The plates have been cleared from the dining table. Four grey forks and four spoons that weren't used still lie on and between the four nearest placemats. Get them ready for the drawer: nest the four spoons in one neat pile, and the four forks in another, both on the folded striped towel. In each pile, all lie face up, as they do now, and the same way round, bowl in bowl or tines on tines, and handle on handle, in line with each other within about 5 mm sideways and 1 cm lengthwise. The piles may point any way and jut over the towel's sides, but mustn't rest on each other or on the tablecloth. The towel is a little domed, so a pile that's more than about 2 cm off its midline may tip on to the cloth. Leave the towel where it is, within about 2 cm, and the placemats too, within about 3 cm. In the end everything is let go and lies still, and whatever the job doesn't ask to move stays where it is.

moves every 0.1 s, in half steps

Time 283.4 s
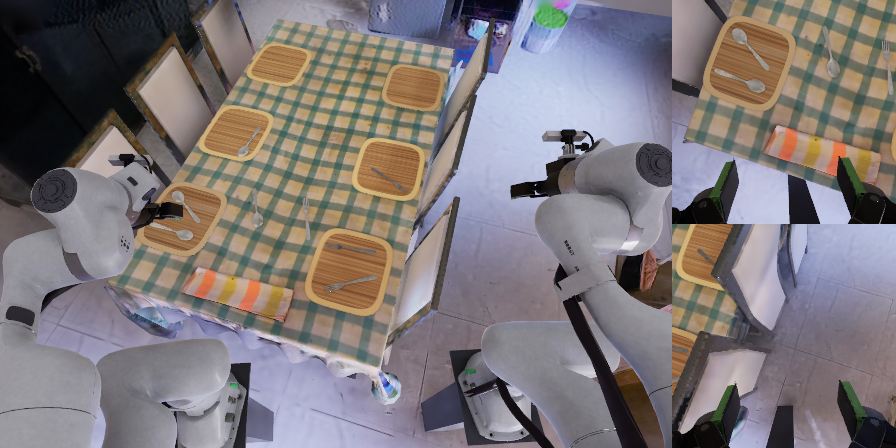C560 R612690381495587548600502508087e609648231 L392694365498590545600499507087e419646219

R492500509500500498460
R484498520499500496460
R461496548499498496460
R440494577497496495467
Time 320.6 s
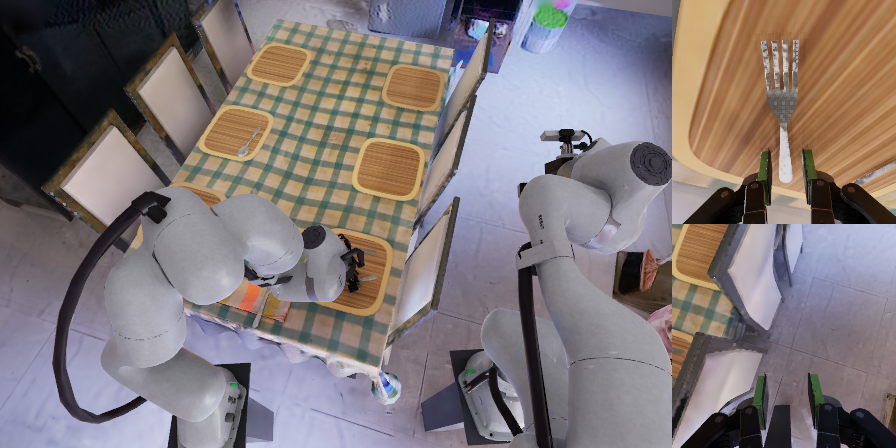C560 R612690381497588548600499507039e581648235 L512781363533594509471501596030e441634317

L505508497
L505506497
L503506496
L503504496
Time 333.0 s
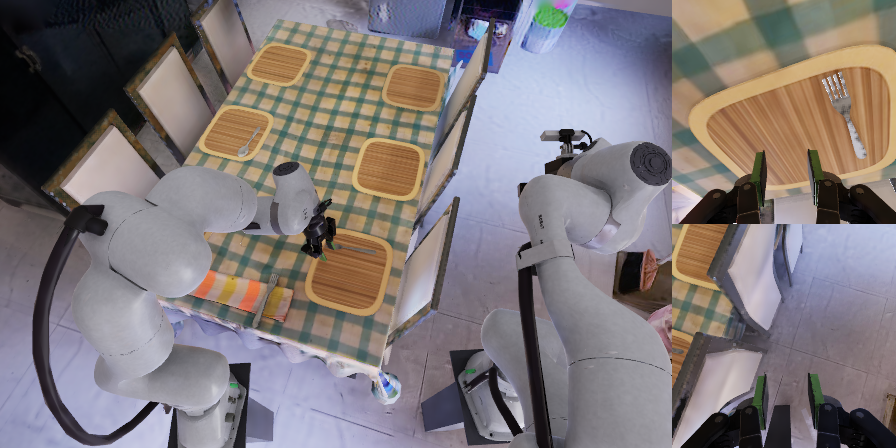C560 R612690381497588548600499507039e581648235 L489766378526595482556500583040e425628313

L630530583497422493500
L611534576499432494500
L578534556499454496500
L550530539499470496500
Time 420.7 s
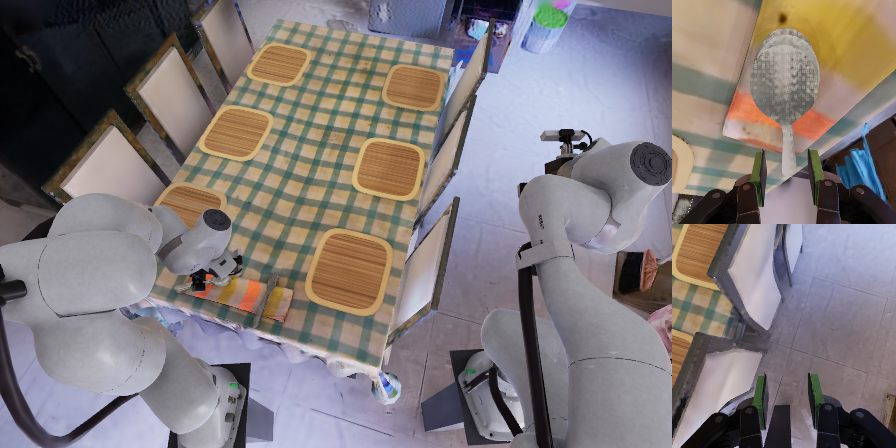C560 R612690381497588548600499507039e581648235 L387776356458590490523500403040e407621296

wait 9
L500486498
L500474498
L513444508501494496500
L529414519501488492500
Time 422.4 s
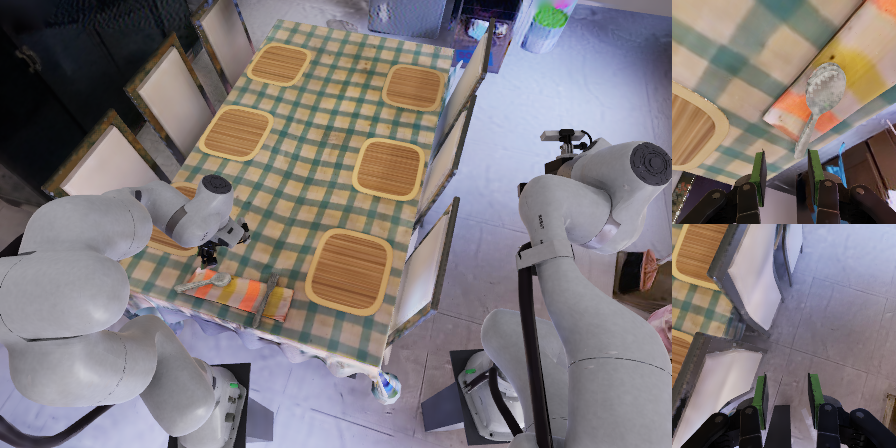C560 R612690381497588548600499507039e581648235 L399759369468594487545503411040e401621289

L631422577512446467500
L616436569511450471500
L587456547506462479500
L564470531503472484500
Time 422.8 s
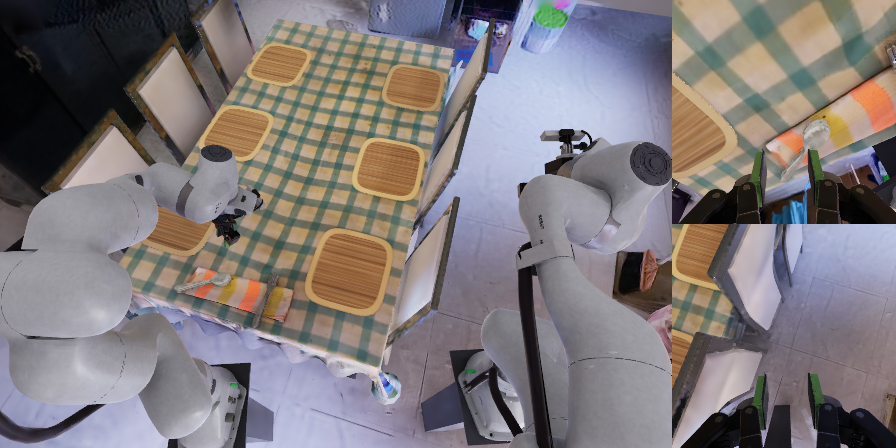C560 R612690381497588548600499507039e581648235 L414750381483598490564503423040e402621290

L540484513498484489500
L526492500495490493500
L521494495495494493500
L519494493495496493500
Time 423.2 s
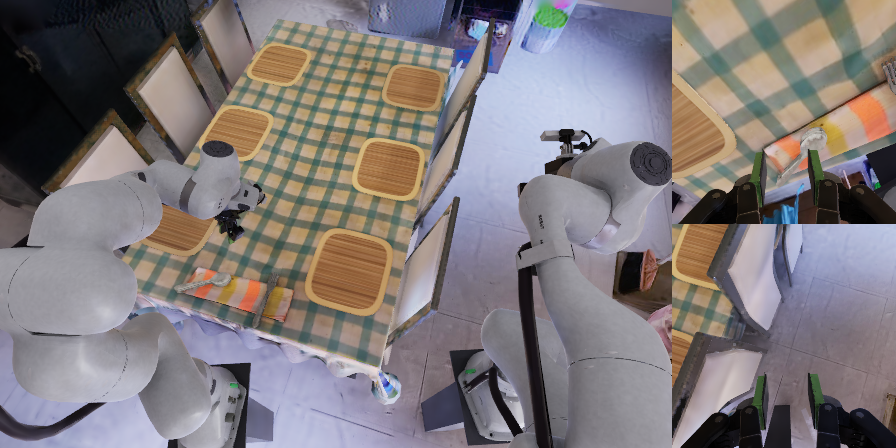C560 R612690381497588548600499507039e581648235 L416750383485598491567503426040e403621291

L519492493495496493500
L519492493495496493500
L519492493495496493500
L519492493495496493500
L519492493495498493500
L515494494495498495500
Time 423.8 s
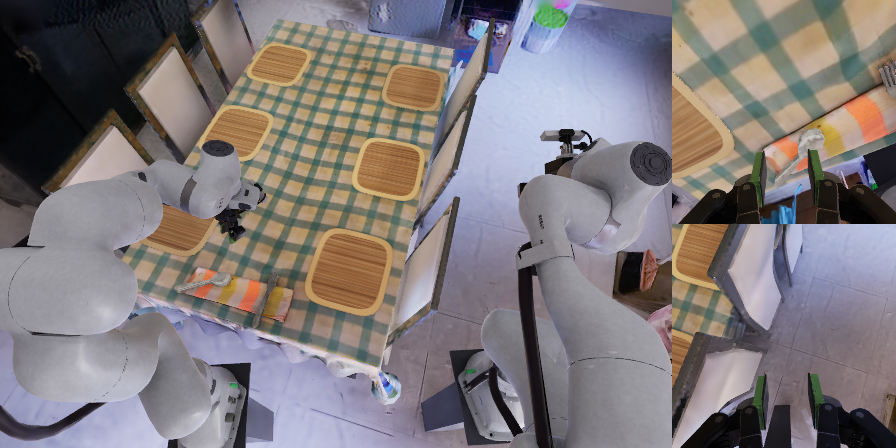C560 R612690381497588548600499507039e581648235 L417749383485598490568503427040e403621291

L513494494495498495500
L511496494495498495500
L511496494495498495500
L511496494495500495500
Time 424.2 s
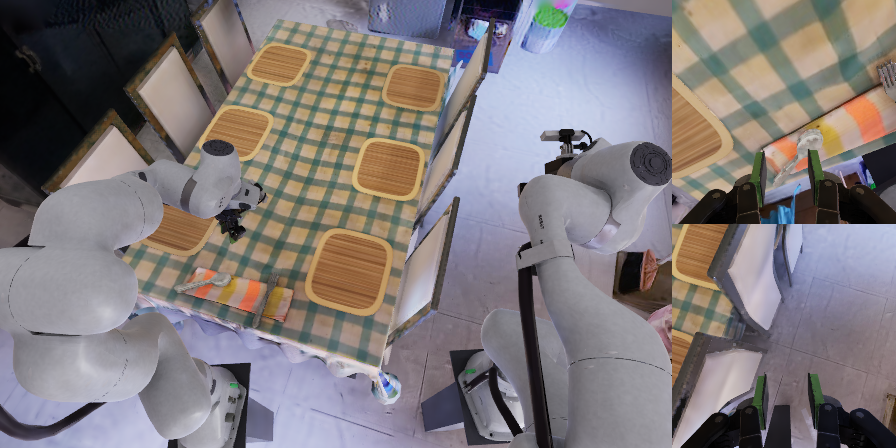C560 R612690381497588548600499507039e581648235 L417749383486598490568502427040e404621291

L509496493497500495500
L511496494497500495500
L511494494497500495500
L509496493497500495500
L509496493497500495500
L509496493497500495500
L509496493497500495500
L509496493497500495500
L507496495497500495500
L505496497
L500496498
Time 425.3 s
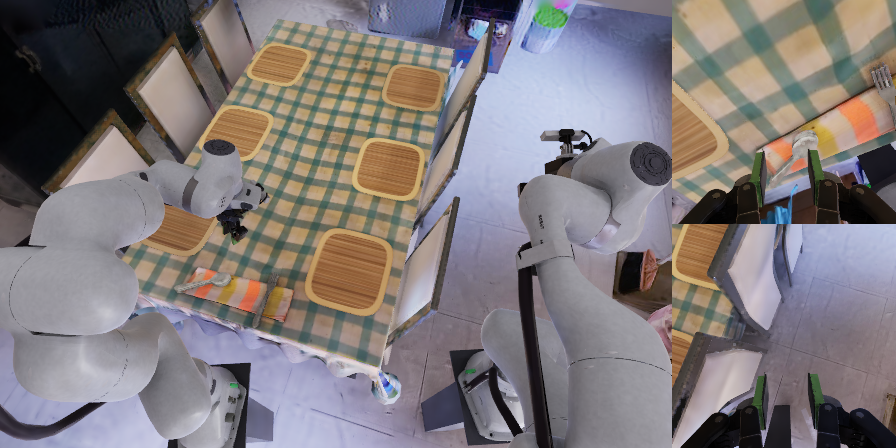C560 R612690381497588548600499507039e581648235 L419749382487598489569501428040e404621291

L498496500
L498496500
L498496500
L498496500
L496496499
L496496499
hold
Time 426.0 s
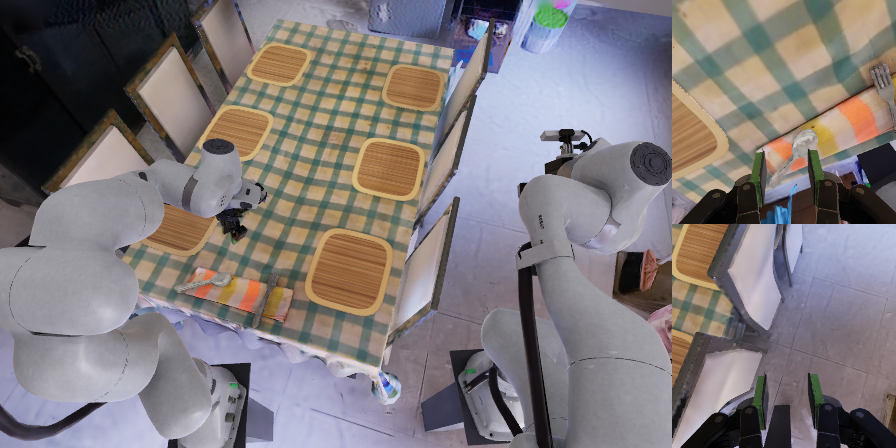C560 R612690381497588548600499507039e581648235 L418749382487598488569501428040e404621291

hold
hold
hold
hold
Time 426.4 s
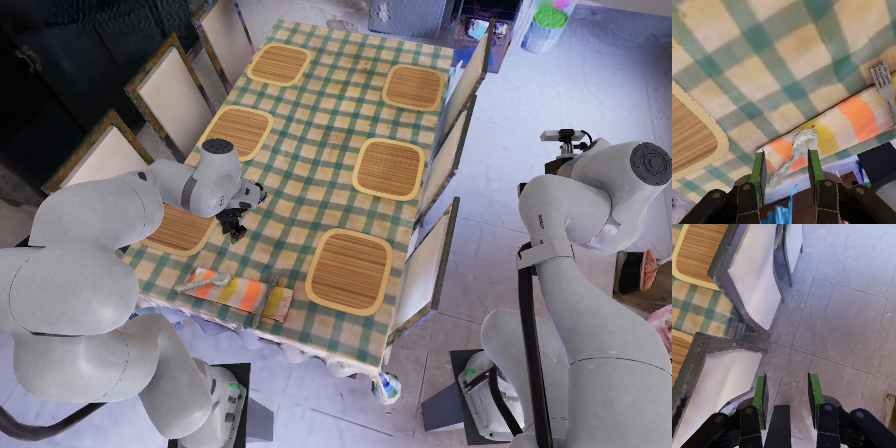C560 R612690381497588548600499507039e581648235 L418749382487599488568500427040e404621291

hold
hold
hold
hold
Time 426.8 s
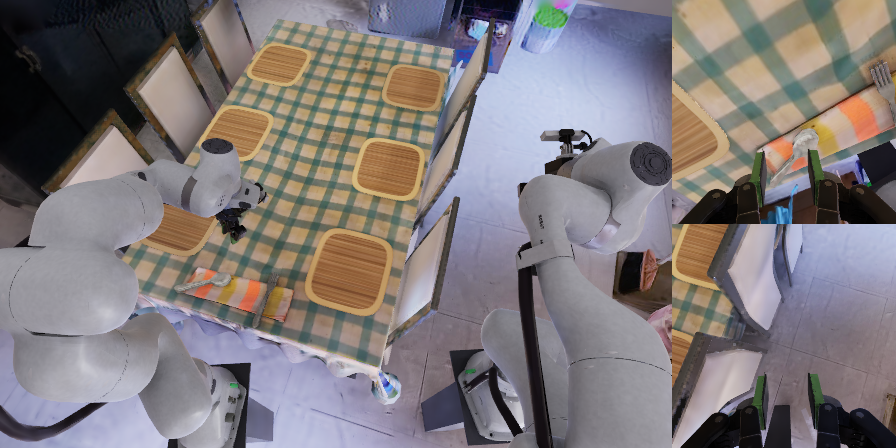C560 R612690381497588548600499507039e581648235 L418749382487599488568500427040e404621291

done
